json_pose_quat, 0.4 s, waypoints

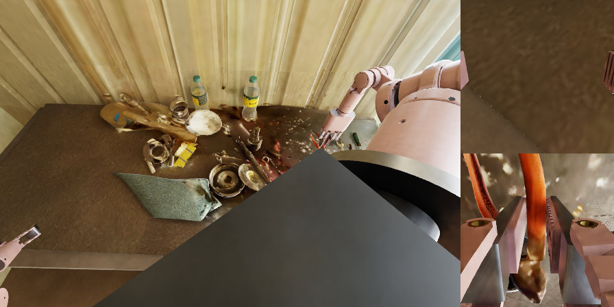R 262 -701 81, 1 -1 -100, -67 -74 0, 13. L 585 436 97, 76 -1 -65, 2 -100 4, 81. Base. Head -35 54. Camera 52 -36 791, 47 -33 -82, -58 -81 0
{"right": {"position": [0.262, -0.701, 0.081], "rotation": [0.002, 0.933, -0.360, 0.006], "gripper": 0.013}, "left": {"position": [0.585, 0.436, 0.097], "rotation": [0.013, 0.909, 0.016, 0.416], "gripper": 0.081}, "base": [0.000, 0.000, 0.000], "head": [-0.619, 0.949]}

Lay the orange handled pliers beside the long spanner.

{"right": {"position": [0.221, -0.777, 0.053], "rotation": [0.003, 0.915, -0.404, 0.002], "gripper": 0.000}, "left": {"position": [0.586, 0.435, 0.097], "rotation": [0.013, 0.909, 0.016, 0.417]}, "base": [0.000, 0.000, -0.002], "head": [-0.616, 0.947]}
